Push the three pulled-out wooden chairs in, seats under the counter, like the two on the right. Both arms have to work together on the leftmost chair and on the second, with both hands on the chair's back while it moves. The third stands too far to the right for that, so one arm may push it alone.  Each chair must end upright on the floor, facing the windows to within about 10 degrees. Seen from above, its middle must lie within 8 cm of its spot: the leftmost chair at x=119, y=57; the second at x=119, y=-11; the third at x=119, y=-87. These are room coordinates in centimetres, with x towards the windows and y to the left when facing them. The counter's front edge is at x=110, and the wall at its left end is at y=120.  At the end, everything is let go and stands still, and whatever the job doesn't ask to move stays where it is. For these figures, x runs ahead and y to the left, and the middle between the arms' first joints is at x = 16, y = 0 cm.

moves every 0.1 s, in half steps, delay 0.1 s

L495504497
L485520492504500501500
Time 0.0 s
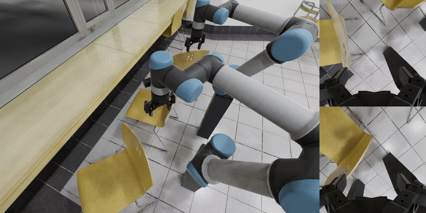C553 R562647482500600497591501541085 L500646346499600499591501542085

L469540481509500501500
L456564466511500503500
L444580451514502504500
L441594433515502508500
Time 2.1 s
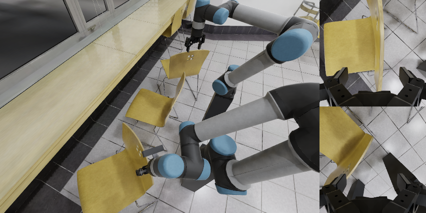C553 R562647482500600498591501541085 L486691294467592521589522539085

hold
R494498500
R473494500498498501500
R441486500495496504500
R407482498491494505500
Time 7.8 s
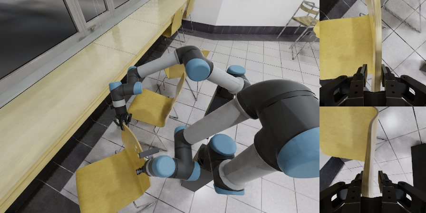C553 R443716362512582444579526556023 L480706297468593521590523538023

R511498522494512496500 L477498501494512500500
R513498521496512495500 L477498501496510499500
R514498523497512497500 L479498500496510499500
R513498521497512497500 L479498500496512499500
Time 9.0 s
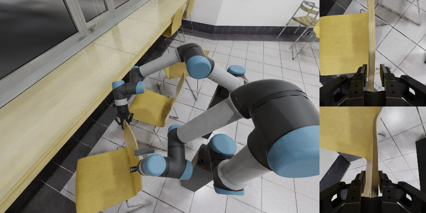C553 R444716363510580440584526548023 L474706297471594520594524526023

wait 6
R502500499 L495500497
R504500501 L490498495
R507498502 L487498492
R505494503 L487498492
R501492504498502501500 L487500492499502498500
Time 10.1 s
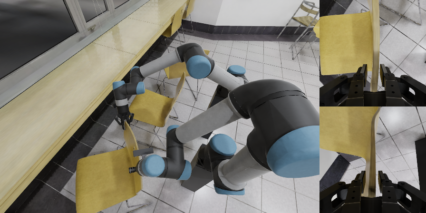C553 R445716363510580440584525548023 L473705296471594520594524525023

R497494503497504499500 L486500494497502499500
R496494506495508497500 L477500495496506499500
R494494506495512497500 L469500495494508500500
R496496506497510499500 L474500498494506500500
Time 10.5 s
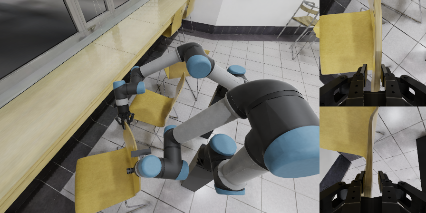C553 R445716364509578438586525545023 L470705295472594518594523523023

R494494506497508499500 L474500498494506500500
R494494508497508499500 L472500498494506500500
R494494508497508499500 L474500498496506499500
R496496508497510499500 L475500500496506499500
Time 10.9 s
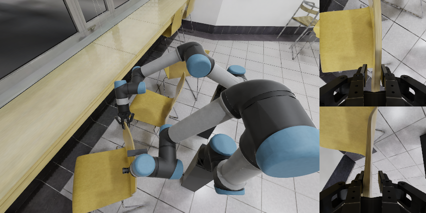C553 R444716364507577436588525540023 L466705294473595516595524518023

R494496508497510497500 L470500499494508500500
R496496508497508497500 L473500500494506500500
R497496509497508497500 L473498500494506500500
R497498509497510499500 L471498501496508499500
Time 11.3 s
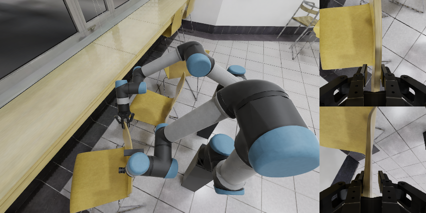C553 R444715364505576435591524535023 L462706294475596513596524514023

R497498509497508499500 L473500500496508501500
R494498508497508499500 L473500500496508501500
R495498510497510497500 L471500501494508500500
R494498508497508499500 L473500500496506499500
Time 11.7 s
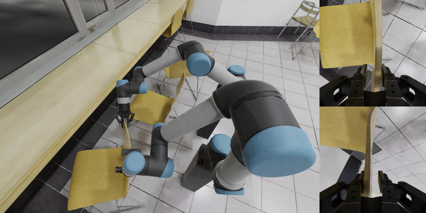C553 R443715365502574433593524529023 L458705293475596512597524509023

R497498509497508499500 L473500502496506499500
R494498508497508499500 L471500501496508499500
R496498508497508499500 L473500502496508501500
R494498508497508499500 L473500502496506501500
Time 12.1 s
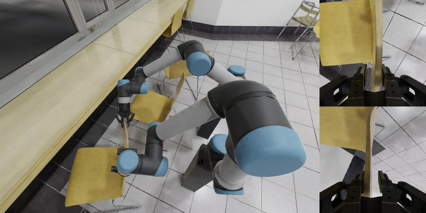C553 R443715365499573432594524524023 L453705293477597510597523504023

R496500508497510499500 L472500503496508501500
R496500508499508498500 L473500502496506499500
R496500508499508498500 L473500502496508501500
R497500509499508498500 L470500503496508501500
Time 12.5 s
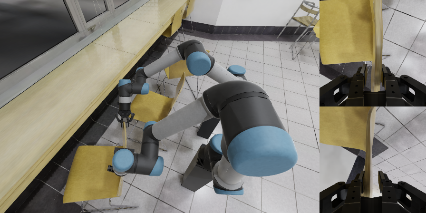C553 R442715366497572431595523519023 L449705293477597508597523499023

R496500508497508499500 L474500504496508501500
R496500508497508499500 L472500505496508501500
R494500508498508501500 L472500505496508499500
R496500508500506500500 L474500504498506501500
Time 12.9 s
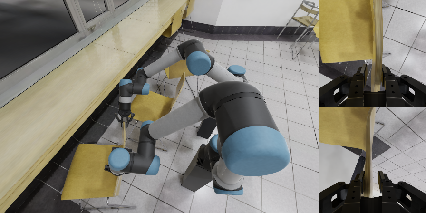C553 R441715366494571430596523515023 L445705293477597507597523494023

R496500508500506500500 L475500506498506501500
R496500508499508498500 L470500505496508501500
R496500506499508498500 L472500505496508501500
R496498506499508498500 L473500507496508501500
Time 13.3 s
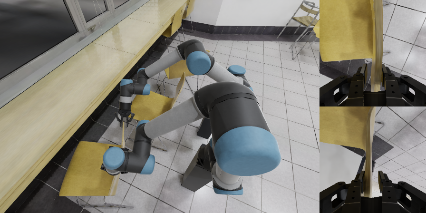C553 R440715366491571430597523510023 L441705293478597506597523490023

R496498506498508501500 L471500507498508501500
R497498505498506501500 L473500507498508501500
R498500507500506500500 L473500507498508501500
R496498508499508498500 L471500507496508501500
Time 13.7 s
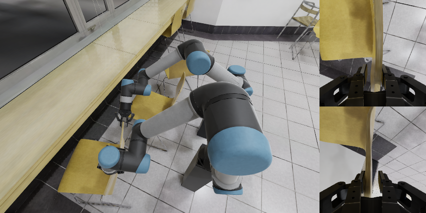C553 R440715367488570430597523506023 L437705293478597505596523485023

R496498506499506498500 L473502507496506501500
R496498506497506499500 L473502509499506503500
R496500506498506501500 L470500510499508503500
R497500505500506500500 L473500509499508503500
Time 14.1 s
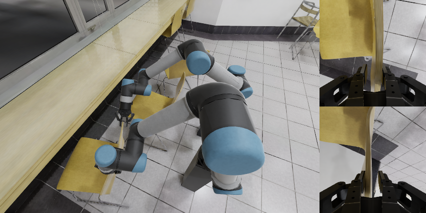C553 R439715367486569429597523503023 L433706294478597504595523481023

R497500505500506500500 L473500509496508501500
R496500506499506498500 L470500510496508501500
R496500506497506499500 L472500511498506501500
R497502503499506498500 L474500510499506503500
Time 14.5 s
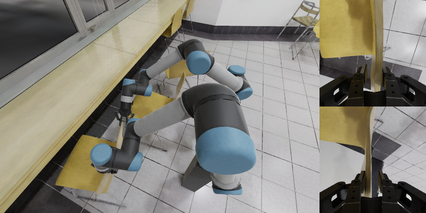C553 R438715367483569430597522499023 L428705294477597503594523476023

R497502503497506499500 L472500511499508503500
R497502505 L474500510499508503500
R497502505497504499500 L473500513498506501500
R497504505499506498500 L469500514498506501500
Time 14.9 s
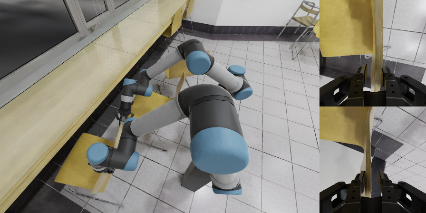C553 R438714368481568429597522495023 L425705295477597503593523472023

R497504505499506498500 L473500513498506501500
R497506505499506498500 L473500515499508503500
R497504503499506498500 L471500515499508503500
R497504503 L473502515499508503500
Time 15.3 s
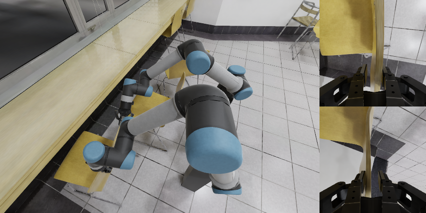C553 R437714368479568430597522492023 L421705296477597502592523469023

R497506505499504498500 L473500515499506503500
R497506505497504499500 L471500515499508503500
R499506504 L473500515498506501500
R499508503499504498500 L477502514498506501500
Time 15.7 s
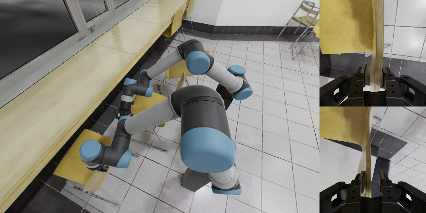C553 R436714368477567430597521489023 L416705297476597501591523465023

R499508503499504498500 L479502513498506501500
R499508503499506496500 L479502513499506503500
R501506502 L483502512
R490504503 L485502511501504502500
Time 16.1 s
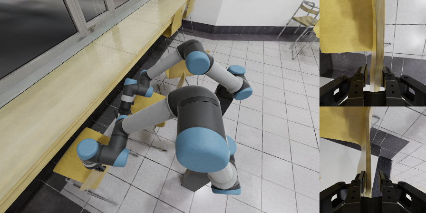C553 R436714369476567430597520486023 L413705298476597501590523462023

R479504507500502500500 L485502511
R473502507 L487500511
R473502509499504503500 L478500511500502500500
R473502507499506503500 L470500512500504500500
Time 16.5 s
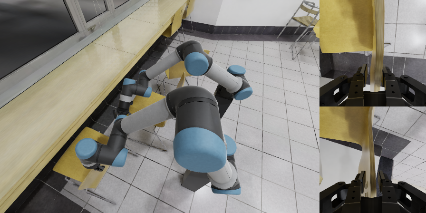C553 R432714369475567430597520485023 L412705298475597501589523461023

R471502509499508503500 L463502514
R469502508499508503500 L463502514500506500500
R469500508499508503500 L463502514
R469502508499508504500 L464500513502506499500
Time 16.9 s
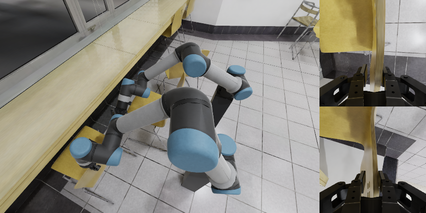C553 R428714370471566430596521481023 L406705299476597501588523459023

R475500508499506503500 L470502512
R475500508 L470502512
R473500509498504501500 L468502512
R468500510 L464502512500502500500
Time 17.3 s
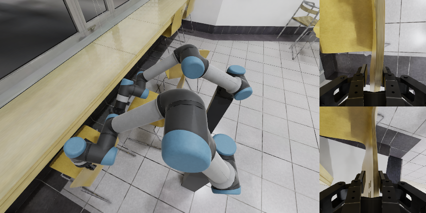C553 R424714370468565430595522478023 L401705300476597502588523457023

R468502510 L464502512
R468500510 L464502513500504500500
R470500510501504502500 L466502513
R474500510 L473502513
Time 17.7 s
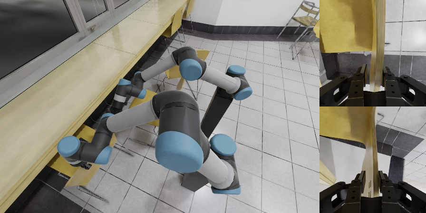C553 R419714371467564431595522476023 L395705301476597502587522456023

R474500510 L471504514
R471500509 L469504514503502501500
R468500510 L464504513
R468500512498502501500 L466502513502504499500
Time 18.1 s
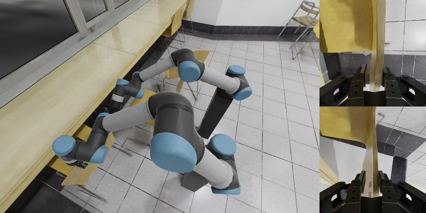C553 R414714372466564431594523475023 L390705302476597503587523456023

R470500512 L464502513
R470500512 L464504513
R474502510 L473504513
R474502510500502500500 L473504513501502502500
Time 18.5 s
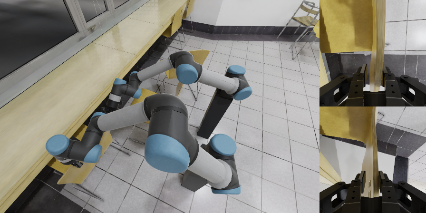C553 R409714373466564431594523474023 L384705304476597503586522455023

R472500511 L471504514
R469500514500504500500 L465504515498504501500
R469500514 L466504517
R471502514 L468504517
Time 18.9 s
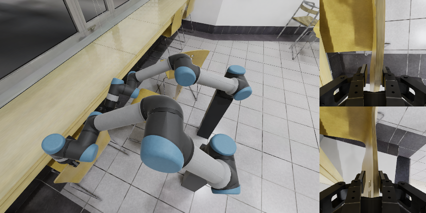C553 R405714374465563431594522473023 L379705305476597503586523454023

R473502513503502501500 L471504515
R476500512 L475504514
R482500510 L481504512
R484500509500502500500 L481504512501502502500
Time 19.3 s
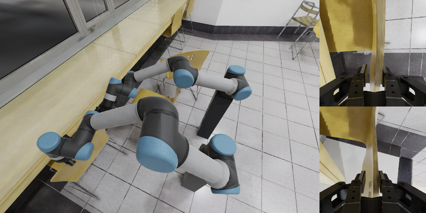C553 R401714375464564432593523473023 L374705306476597502585522453023

R485502511 L481504514
R483502512 L481504514
R482502510501502502500 L483504514
R484500509 L483504514
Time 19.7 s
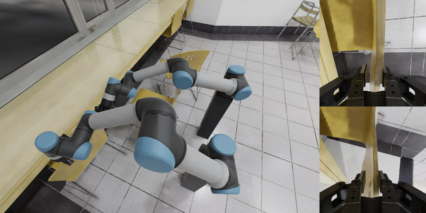C553 R398714375464564432593523472023 L372705307475597503585523453023

R487500511 L485504513500502500500
R488500510501502502500 L487506512
R488502508 L487506512
R488502508 L487506512
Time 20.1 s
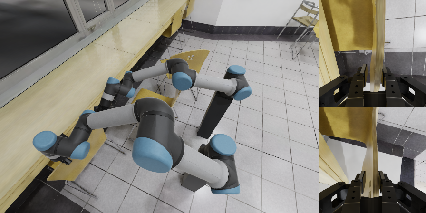C553 R396714376463564432593524471023 L369705307475597502585523452023

R488502508 L489504512
R490502509 L491504511
R492502509500502500500 L491504511
R492500509 L491506511500502500500
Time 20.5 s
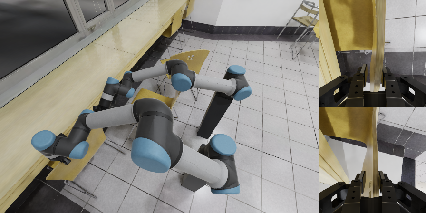C553 R395714376463564432593524471023 L368705308475597502585523452023

R492500509 L493506511
R492502507 L493504511
R492502507 L493504511
R492502509 L491504511
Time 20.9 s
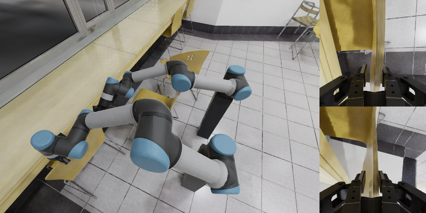C553 R394714376463564433593523471023 L367705308475597502585523452023

R492500509501502502500 L493506511
R492500509 L493506511
R492502507 L493506511
R492502507 L493504511
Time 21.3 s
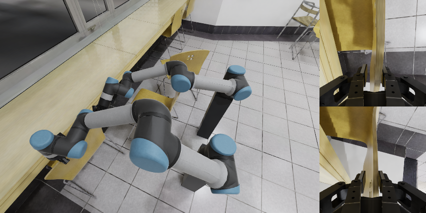C553 R393714377462563433592524470023 L366705308475597502585523452023

R492502507 L493504511501502502500
R494500506 L495504510
R496500508 L494506508
R498500507 L497506509
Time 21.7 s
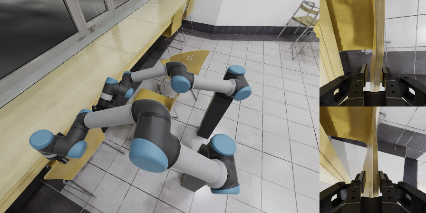C553 R393714377462563433592524470023 L365705308474597502584523451023

R498500507 L499506509
R497498505 L499506509
R497498505 L499506509
L499504509
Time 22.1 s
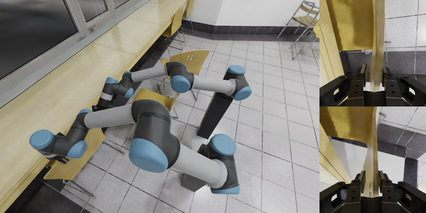C553 R392714377462563433592524470023 L365705309474597503584524451023

L500504506
L499502504
hold
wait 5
R500500500500502500540 L501502502499500498540
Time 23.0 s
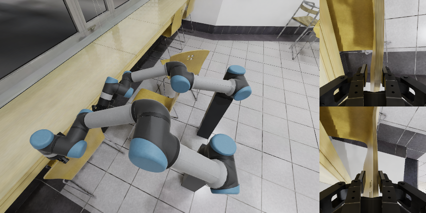C553 R392714378461563433592524470023 L365705309474597503584524451023

R503498501500502500540 L501500502499500498540
R507490510500500500540 L503494501500500500540
R511480515500500500540 L504490499500500500540
R513474521500500500536 L504484499500500500536
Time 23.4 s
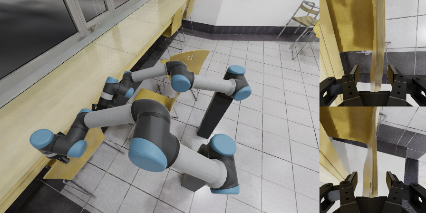C553 R393714379461564433592524469055 L365705310475597503584523451054

R512474517500500500524 L503484497498500501525
R512474519500500500512 L503480497498500501513
R512474519 L505480496
R513472521 L505478496
